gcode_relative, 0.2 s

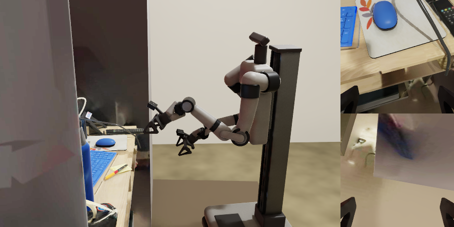R 388 -283 -179, 71 -16 -69, 0 -97 23, 89. L 598 44 102, 76 -30 -57, -37 -93 0, 83. Base. Camera 731 1795 821, -13 -93 -34, -99 14 0

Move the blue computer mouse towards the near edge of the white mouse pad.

T2 G91 G1 X0.0 Y0.0 Z0.0 A0.0 B0.0 C0.0 S82.6
M100 (base) 10.0 0.0 0.0
